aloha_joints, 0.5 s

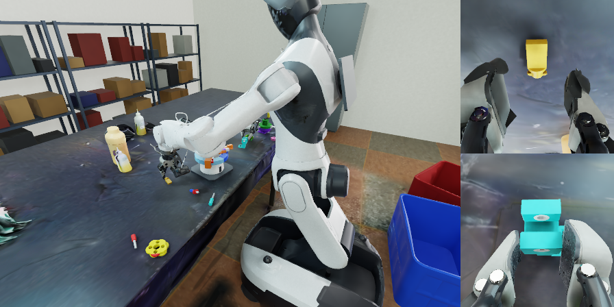R joints 1 -49 -57 -60 -68 -36 -65, 353 -217 66, -23 83 -50, 97 26 -1, 34. L joints 38 -45 -32 -73 -154 -3 64, 487 328 49, 19 -6 -98, 31 95 0, 45. Camera -279 985 684, 46 -75 -47, -85 -53 0
[0.663, -0.783, -0.552, -1.281, -2.680, -0.054, 1.115, 0.37, 0.013, -0.855, -0.992, -1.049, -1.181, -0.632, -1.139, 0.28]

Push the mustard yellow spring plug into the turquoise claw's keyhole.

[0.663, -0.783, -0.552, -1.281, -2.680, -0.054, 1.115, 0.38, -0.037, -0.890, -0.988, -0.981, -1.187, -0.622, -1.183, 0.00]
